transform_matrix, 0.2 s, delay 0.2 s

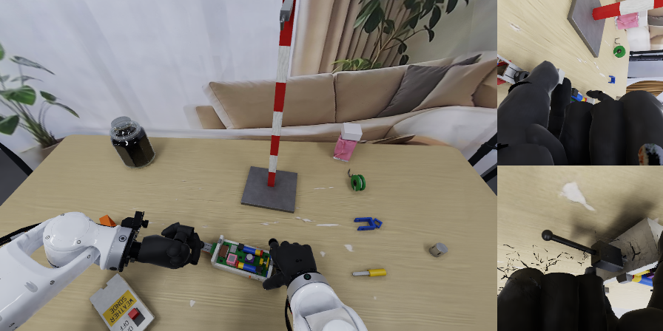R 357 -83 27, 13 48 -87, -96 27 1, 70, tips -15 -97 213, 1 -189 207, -4 -128 129, 4 -129 100, 23 -132 101. L 410 137 86, 66 -19 -72, -26 -97 2, 7, tips -5 155 187, 2 157 177, -21 139 96, -6 135 87, 10 128 81. Camera 161 -12 621, 68 1 -74, 0 -100 -1
right matrix: -0.241 -0.962 0.130 0.357 -0.831 0.274 0.485 -0.083 -0.502 0.009 -0.865 0.027; gripper: 0.070; thumb: -0.015 -0.097 0.213; index: 0.001 -0.189 0.207; middle: -0.004 -0.128 0.129; ring: 0.004 -0.129 0.100; little: 0.023 -0.132 0.101
left matrix: 0.702 -0.257 0.664 0.410 -0.170 -0.966 -0.194 0.137 0.691 0.024 -0.722 0.086; gripper: 0.007; thumb: -0.005 0.155 0.187; index: 0.002 0.157 0.177; middle: -0.021 0.139 0.096; ring: -0.006 0.135 0.087; little: 0.010 0.128 0.081

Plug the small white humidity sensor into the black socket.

right matrix: -0.241 -0.962 0.130 0.357 -0.831 0.274 0.484 -0.083 -0.501 0.009 -0.865 0.027; gripper: 0.027; index: 0.001 -0.190 0.207
left matrix: 0.689 -0.275 0.670 0.410 -0.193 -0.961 -0.196 0.129 0.698 0.005 -0.716 0.073; gripper: 0.000
